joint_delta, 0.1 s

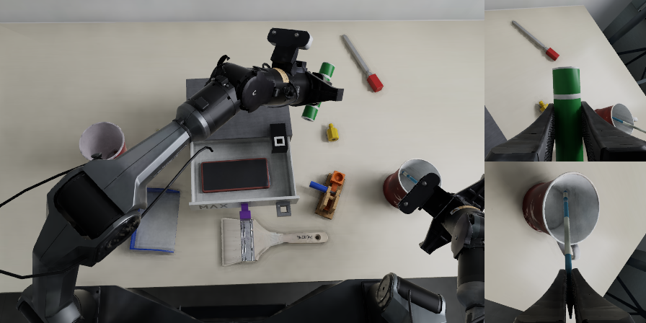R joints -28 49 -23 -10 39 -69, 167 -413 150, 41 -33 -85, 63 -58 52, 6. L joints -46 124 -110 -28 34 -7, 379 -170 243, 37 -70 -61, -51 -70 49, 24. Camera -3 -2 848, 36 -3 -93, -3 -100 2

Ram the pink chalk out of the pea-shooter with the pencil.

R514532543467431550494 L505511478486513503488
